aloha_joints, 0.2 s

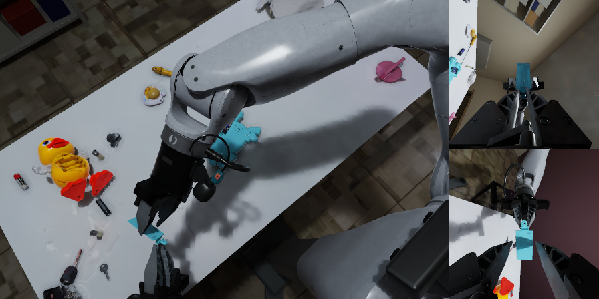R joints 34 -80 -30 -88 33 -41 16, 312 230 247, -28 81 -51, 1 54 84, 41. L joints -10 46 45 -132 -158 47 -32, 272 243 240, 72 -59 37, 0 53 85, 13. Camera 211 157 747, 23 -20 -95, -66 -75 0
[-0.168, 0.799, 0.782, -2.306, -2.755, 0.820, -0.561, 0.15, 0.596, -1.400, -0.515, -1.538, 0.578, -0.722, 0.278, 0.50]

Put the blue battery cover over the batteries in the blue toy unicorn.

[-0.168, 0.799, 0.782, -2.303, -2.754, 0.820, -0.561, 0.00, 0.592, -1.406, -0.515, -1.533, 0.574, -0.715, 0.273, 0.51]
